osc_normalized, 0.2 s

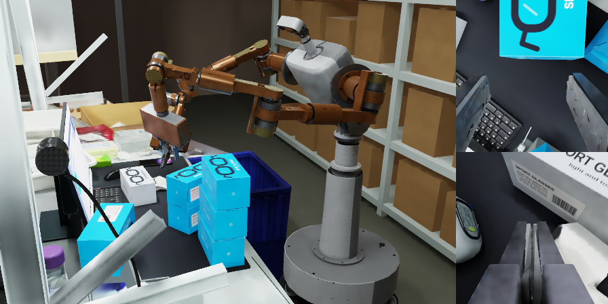R 631 -32 596, 42 48 -77, 68 -73 -8, 0. L 677 322 775, -19 -30 -93, -52 84 -16, 39. Camera 979 1677 1279, -32 -88 -34, -94 34 0

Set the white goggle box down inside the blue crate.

[0.208, -0.341, 0.023, 0.098, -0.057, 0.025, 0.99, 0.000, 0.000, 0.000, 0.000, 0.000, 0.000, 0.04]
